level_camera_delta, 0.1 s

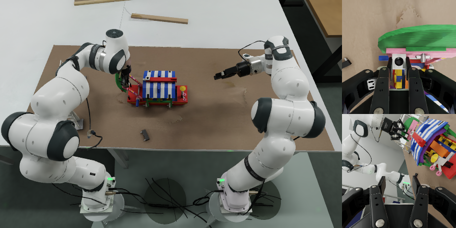R 251 848 657, -96 18 -22, 7 90 42, 52. L -226 933 666, -3 100 -2, 1 2 100, 23. Camera 1126, 2 89 46, 100 -2 0

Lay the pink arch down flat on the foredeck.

R500500500500500500499 L464518499502501476477
